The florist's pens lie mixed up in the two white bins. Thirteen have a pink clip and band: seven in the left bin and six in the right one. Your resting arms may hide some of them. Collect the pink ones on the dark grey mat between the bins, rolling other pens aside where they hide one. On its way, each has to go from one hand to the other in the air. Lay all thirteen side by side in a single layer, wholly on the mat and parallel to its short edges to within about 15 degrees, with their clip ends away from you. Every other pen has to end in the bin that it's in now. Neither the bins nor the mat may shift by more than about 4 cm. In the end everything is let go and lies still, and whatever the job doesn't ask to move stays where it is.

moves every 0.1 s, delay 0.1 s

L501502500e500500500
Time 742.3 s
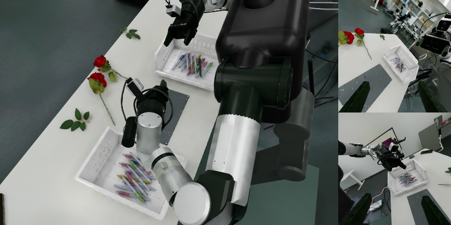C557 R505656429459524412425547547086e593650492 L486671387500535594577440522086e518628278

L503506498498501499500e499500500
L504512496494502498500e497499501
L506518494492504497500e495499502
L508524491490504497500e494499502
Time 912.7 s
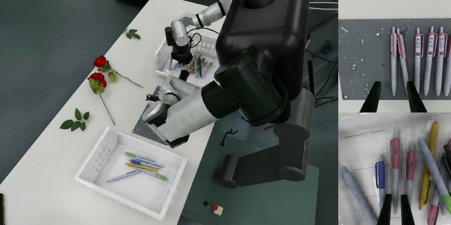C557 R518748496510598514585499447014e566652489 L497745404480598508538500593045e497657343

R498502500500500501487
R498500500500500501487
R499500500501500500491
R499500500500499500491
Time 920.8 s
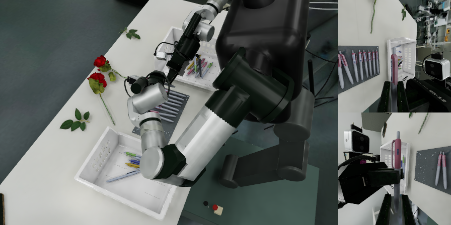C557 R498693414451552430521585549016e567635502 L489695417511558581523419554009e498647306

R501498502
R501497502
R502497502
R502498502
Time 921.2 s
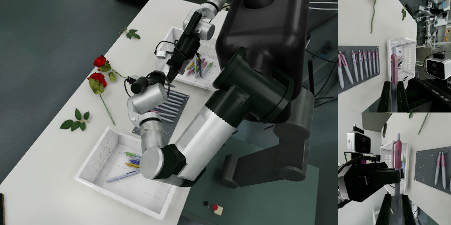C557 R499692415451552430521585549016e568633503 L489695417511558581523419554009e498647306

R502498502
R501498502
hold
hold
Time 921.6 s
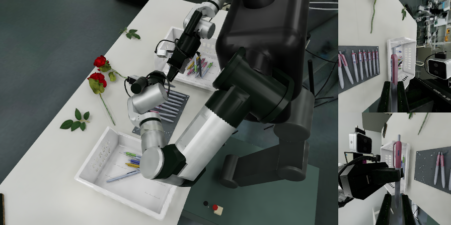C557 R499691415451552430521585549016e568632503 L489695417511558581523419554009e498647306

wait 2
R499505505500502497500e501501500
R495520518501508490500e502503499
R491540538503517482500e502504498
R492555555504524474500e502506498
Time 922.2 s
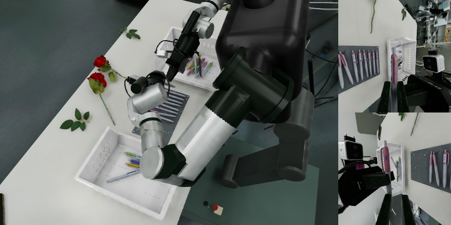C557 R498697421452558435534581547016e568633503 L489695417511558581523419554009e498647306

R497564569505530469500e502507497
R505565578504536466500e503508497
R516563582504540466500e504508496
R526557581504542467500e504509496
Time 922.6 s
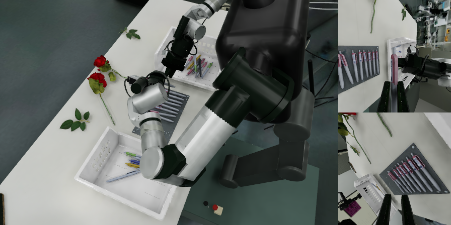C557 R499723450460583460584550521016e569635502 L489695417511558581523419554009e498647306

R534549575503541469500e504508496
R537539565502538473500e503507497
R537529552502533478500e503506497
R530519537502526484500e503505498
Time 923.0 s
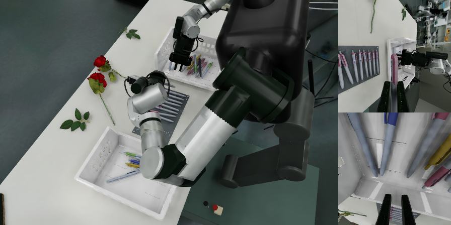C557 R513741479483597481594510468016e570638501 L489695417511558581523419554009e498647306

R519511521502515491500e502503498
R507504508501505497500e501502499
R502501502
hold
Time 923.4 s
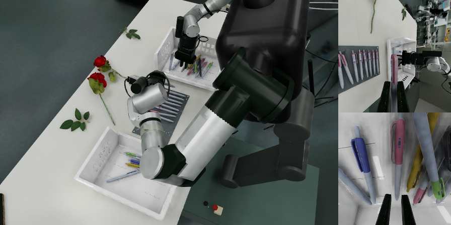C557 R519745487491598485587500451016e571639500 L489695417511558581523419554009e498647306

hold
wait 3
L502506501498500499491e499501503
L507522501493501498491e497504511
L515543501486503497491e495509521
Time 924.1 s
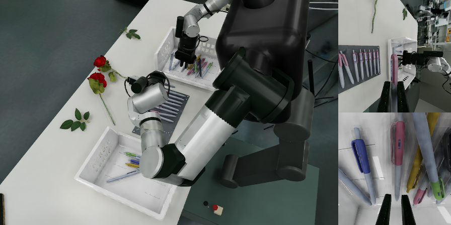C557 R519745487491598485587500450016e571639500 L490697417512560579522421557009e498648307

L521560498479504497491e493511531
L522569494474504500491e491511539
L517571487470505505491e491509544
L507566482469505510491e492506547
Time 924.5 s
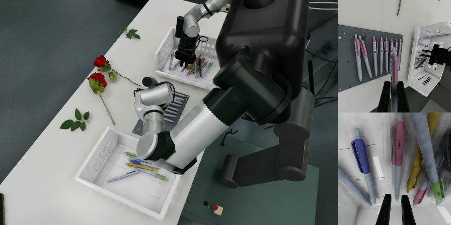C557 R519745487491598485587500450016e571639500 L497723414515583554524444579009e495652320

L493555479472504516491e494503546
L481542479475503520491e495500542
L475528483480502520491e497498537
L475515490486502518491e499498529
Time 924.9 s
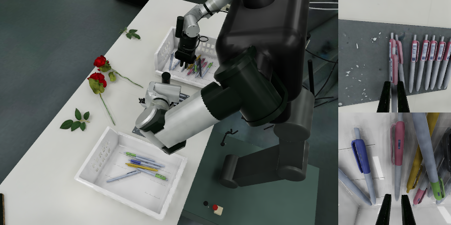C557 R519745487491598485587500451016e571639500 L492744405494598518535486592009e493653337

L482507494492502512491e500498517
L494502498497501504491e500499507
hold
hold
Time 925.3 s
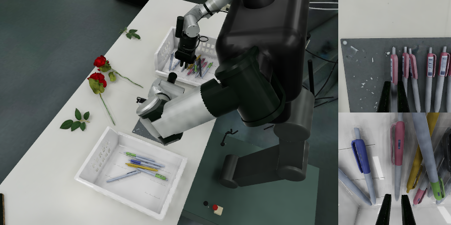C557 R519745487491598485587500451016e571639500 L486747403481598508538500592009e492652344

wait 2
R500505500 L501505500
R500509500 L501508499
R499510499 L502509498
R500507498 L502507499
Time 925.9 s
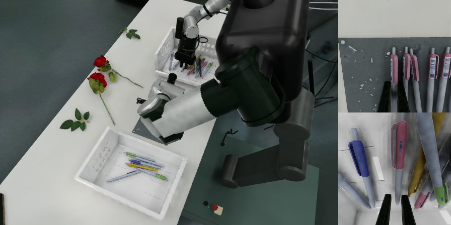C557 R519747487491599485587501451016e571641499 L486749403481598508538500593009e493653344

R500503498499501500485 L501503500500500500514
R500501499499501500485 L501501500500500500506
R500500500500500500491
R500500500500500500492
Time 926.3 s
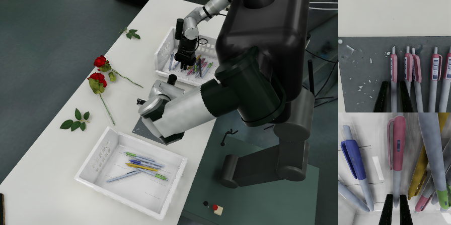C557 R519749487491598485587500450010e570642499 L486750403480598508538500593016e493653345

R500500500500500500492
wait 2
R500494500 L500497500
R500488500 L500493500
R500485500 L499491500
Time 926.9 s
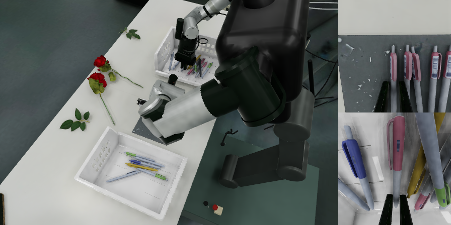C557 R519748487491598485587500450010e571641499 L487750402481598507538500593015e494653345

R499485501 L498491500
R498486501 L498492500
R498492501 L498494500500500500530
R498496500 L498495500500500500530
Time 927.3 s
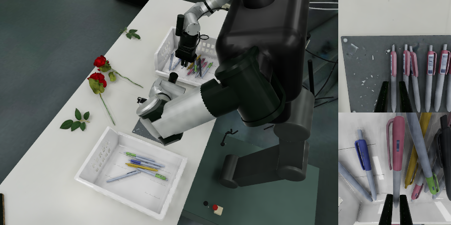C557 R520742487491598485587500450010e572637501 L487746402481598507538500593022e492652343

R498498500 L498495500500500500517
R498499500 L498495500
R498499501 L498497500
L498498500
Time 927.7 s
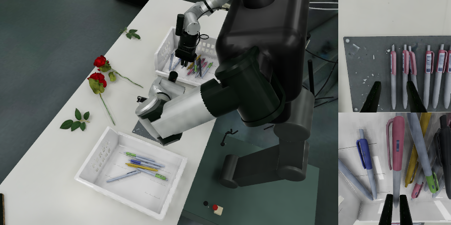C557 R519742487491598485587500450010e572637502 L487745402481598508538500592044e492652343

L498499500
L498499500
L498499500
L498499500
hold
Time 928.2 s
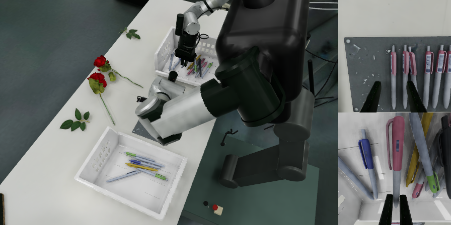C557 R519742487491598485587500450010e572637502 L487745402481598508538500593044e491651343

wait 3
L503499501502500498500e500500496
L513496504506500492500e500501488
L525490509511500484500e501502478
L528480515517499480500e503502469
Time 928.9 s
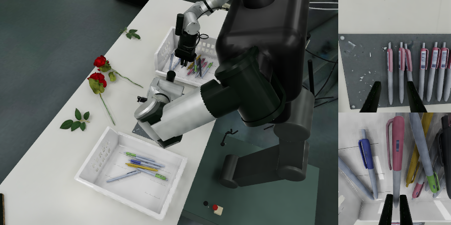C557 R519742487491598485587500450010e572637502 L490743404490599514538491592044e491651339

L523466520523498480500e504501461
L513452522528498483500e506498456
L500440521530496487500e508495455
L488434516530495492500e509492456
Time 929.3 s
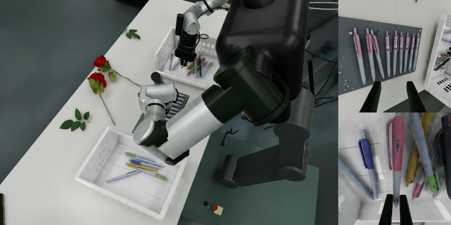C557 R519742487491598485587500450010e572637502 L498726413515587548529450582044e493651324

L481433510528495497500e509490460
L480440503523495501500e509490466
L483452500517496502500e508491475
L490471499510497502500e505495485
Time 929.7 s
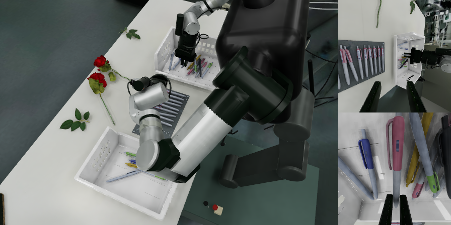C557 R519742487491598485587500450010e572637502 L491700417514562577523422559044e496647309

L496490499504498501500e502498494
hold
hold
hold
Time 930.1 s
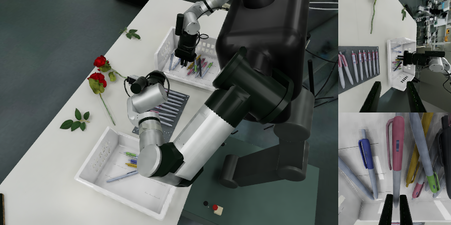C557 R519742487491598485587500450010e572637502 L489695417511558581523419554044e497646306

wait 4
R500500498e500500500
R498499494499497501492e499501499
R496498487497493502492e499502499
R493496480496491502492e499504498
R491495474495488503492e498505497
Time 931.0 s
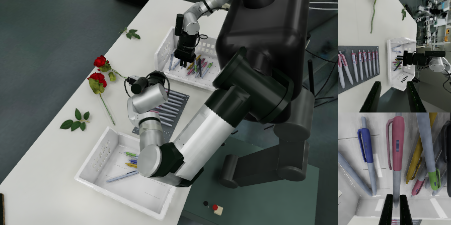C557 R518741484491598482590500456010e572638501 L489695417511558581523419554044e497646306

R490494469494486505492e499506497
R490492465493484506492e499506496
R489489462492482507492e499507496
R489487459491481508492e499508495
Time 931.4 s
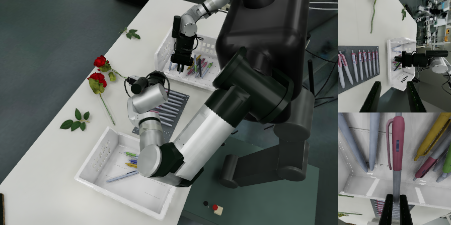C557 R513738471489595471597505478010e571640500 L489695417511558581523419554044e497646306

R488484457491480510492e498508494
R488482456491479511492e498509494
R489480456491478512492e498509493
R489478456491478514492e498509493
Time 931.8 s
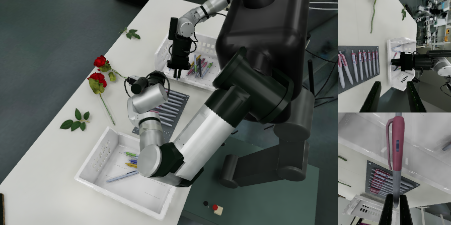C557 R508731454486588455598519508010e570643497 L489695417511558581523419554044e497646306

R490475457491479515492e498509493
R491473458491479515492e498509493
R492472460491479516492e498509493
R492471462491480518492e498509493
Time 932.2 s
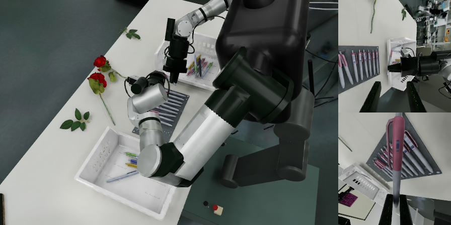C557 R504720436485578440583543535010e569647495 L489695417511558581523419554044e497646306

R494471465491482518492e499508493
R495471468492483517492e499508493
R496472472493484517492e499508493
R496473474493486517492e499507494
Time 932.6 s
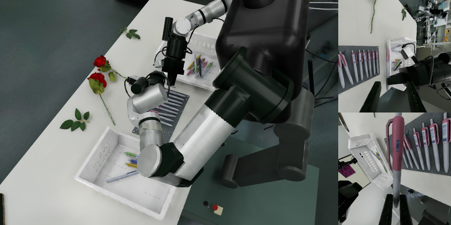C557 R501708423484566427556567548010e568650492 L489695417511558581523419554044e497646306

R498476478494488515492e500506495
R499478481495490513492e500505495
R499481484496491512492e500504496
R500484488496493510492e500503497
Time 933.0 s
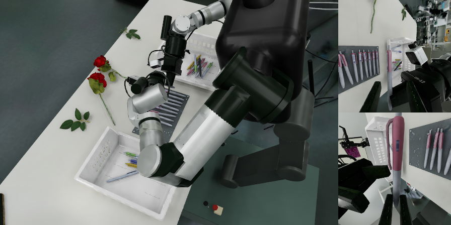C557 R500699414484556419531581550010e568652490 L489695417511558581523419554044e497646306

R500488492497495507492e501503498
R501494495499497504492e501502498
R501497497e501501499
hold
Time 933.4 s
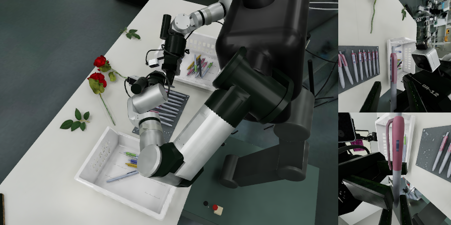C557 R499694411484552416520585549010e567653489 L489695417511558581523419554044e497646306

hold
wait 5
L500499500500500500468
L500499499500500500468
L500499500500500500468
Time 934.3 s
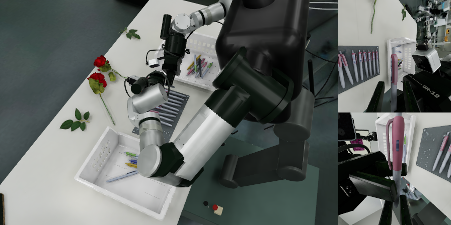C557 R500694411484552416520585549010e568653489 L489695417511558581523419554024e497646306

L500499500500500500484
L500499500500500500491
L500499500500500500491
L500499500500500500491
R500500500500500499514
R500500500500501499508
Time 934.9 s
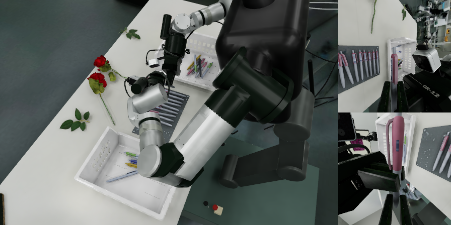C557 R500694411484552416520585549011e568653489 L489695416511558581523419554009e497646305

R500499502
R501498503
R501497503
R501497503
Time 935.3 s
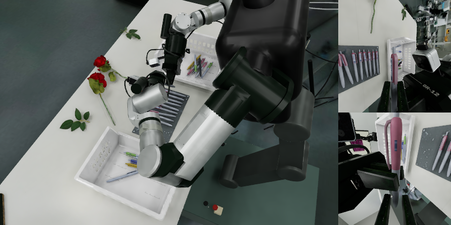C557 R500694412484553416521585549018e568653489 L489695417511558581523419554009e497646305

R502498503
R502498503
R501497503
R501497503
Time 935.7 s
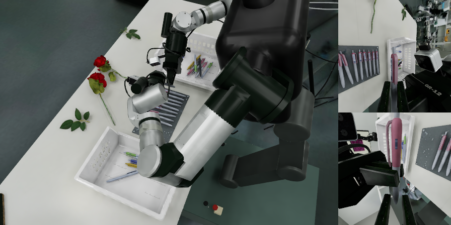C557 R500693413484553416521585549018e569653490 L489695417511558581523419554009e497646305

R501498503
R501498502
R501497502
R501497503
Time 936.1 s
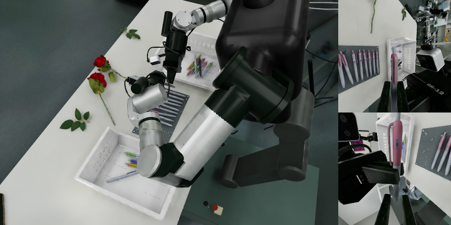C557 R501692414484553416521585549018e569652490 L489695417511558581523419554009e497646305

R501498503
R501498502
R501498501
hold
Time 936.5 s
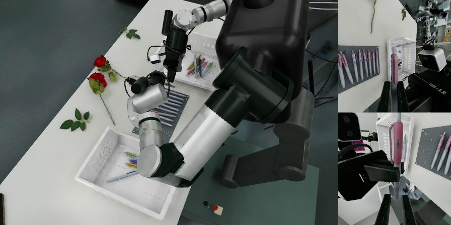C557 R501692414484553416521585549018e569652491 L489695417511558581523419554009e497646305

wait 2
R501502502e501500500
R503508505502502497500e503501500
R505516510504505493500e506502499
R507523515506507490500e509503499
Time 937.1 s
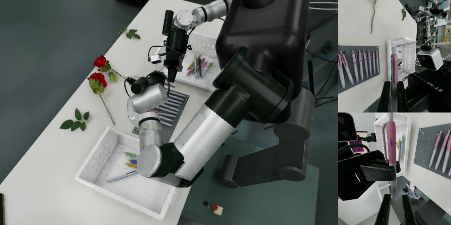C557 R502694416484555418525583550018e571652491 L489695417511558581523419554009e497646305

R510529519508509488500e512504498
R512534523510512486500e515504498
R516538527511514484500e517504498
R519539531513516484500e518504497
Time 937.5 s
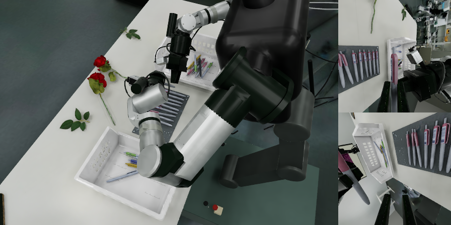C557 R506706425484568429548569554018e576653490 L489695417511558581523419554009e497646305

R522541535514518483500e520504497
R525539537514519483500e520503496
R527538540514521484500e521503496
R529536542515522485500e522502496
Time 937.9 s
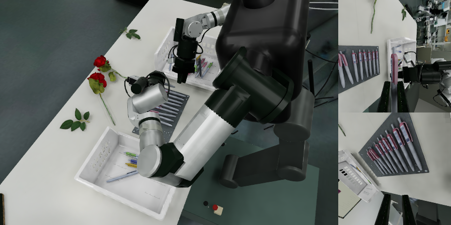C557 R515723440486585449577542548018e584654489 L489695417511558581523419554009e497646305

R532533543516522485500e521501495
R532528542515521487500e520501495
R531524540515521489500e519500495
R531520539515520490500e517499496
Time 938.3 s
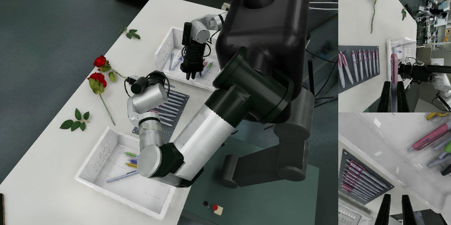C557 R528736458492596475595515526018e592655487 L489695417511558581523419554009e497646305

R529516534513517492500e516499496
R525512530511515494500e514499496
R521508524509513496500e512499497
R516505518507509497500e508499498
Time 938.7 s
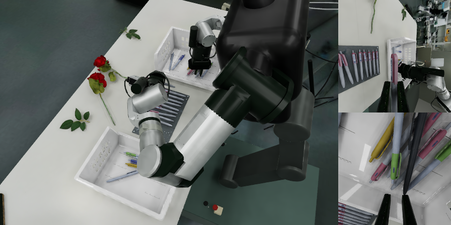C557 R539742472498600495600502503018e598654486 L489695417511558581523419554009e497646305

R510503510504505498500e504499499
R503501504e501500500
hold
hold
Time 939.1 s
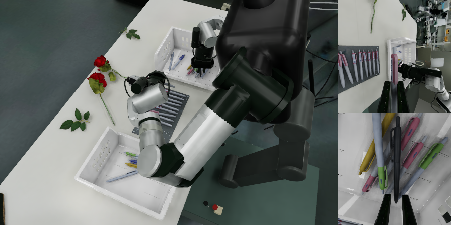C557 R542743476500600499600500496018e600654485 L489695417511558581523419554009e497646306

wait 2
L502506500498501499491e499501503
L507522500493502499491e497504510
L515543498486503498491e495508519
L520559494479504498491e493510528
L519568488473504501491e492510535
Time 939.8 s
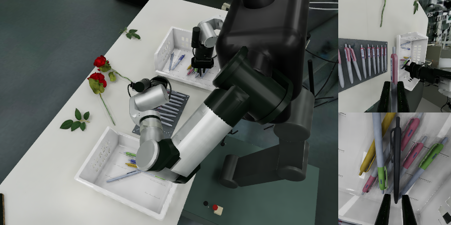C557 R542743476500600500600500496018e600654485 L493708415514569571522428566009e495648311

L513569482471505506491e491509539
L504565477470505511491e492507541
L492556474471503516491e493504541
L481541476476503519491e495501538
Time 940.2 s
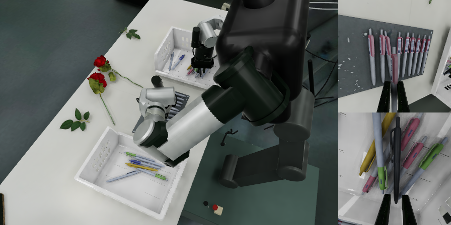C557 R542743476500600500600500496018e600654485 L496733407510592538530460587009e492651324

L474527479481503519491e496500532
L475516486486502517491e498499525
L484507494492501511491e499499517
L494502499497501504491e500499507
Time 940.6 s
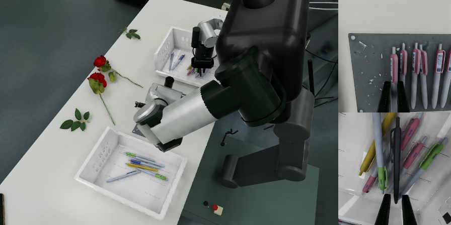C557 R542743476500600500600500496018e600654485 L485747398483598509537498593009e491651338

hold
hold
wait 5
R500505500 L500503500
R500509500 L500507499
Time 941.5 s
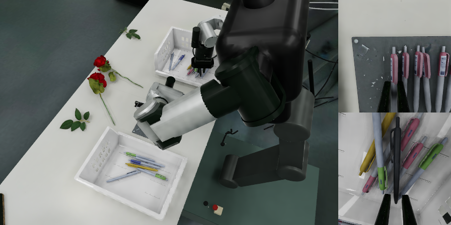C557 R542743476500600500600500496018e600654485 L484747397481598508538500593009e491651340

R499509498 L501508499
R499507498 L502508498
R499504499500499500483 L501504499500500500514
R499501498500499500483 L502502499500500500506
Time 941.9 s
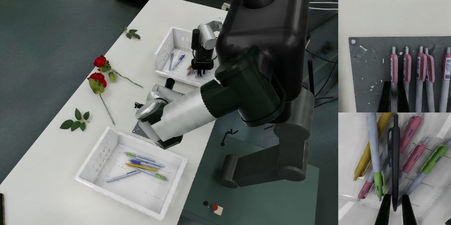C557 R543746477501600500600499496014e599655484 L484750397480598508538500593010e492652340

R499500498500500501491 L502501500
R499500498499500501492 L502501499
R499500497499500500492 L502501499
R499500498 L502501499
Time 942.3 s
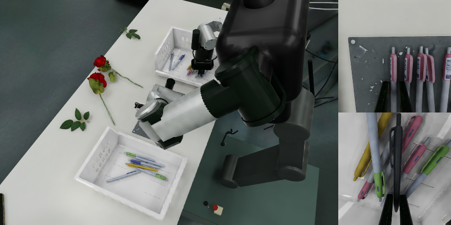C557 R543747477500600500600500496010e599655484 L484750397480598508538500593015e492652340

hold
R500494499 L500497500
R500488499 L500493500
R500485501 L499490499
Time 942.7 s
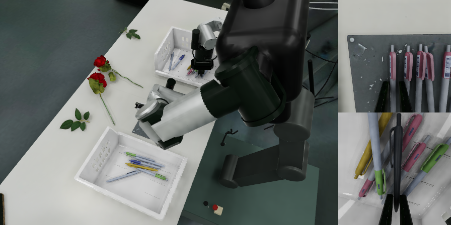C557 R542745476500600500600500496010e599655485 L485749397481598508538500592015e492652340

R500485501 L498489500
R500490501 L497493501
R500496500 L497495501500500500530
L498496500500500500530
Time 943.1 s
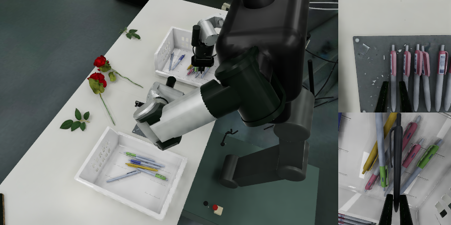C557 R542741476500600500600500496010e600653486 L485746397481598508538500592022e490651339

L498496500500500500517
L498496500
L497497501
L497498501
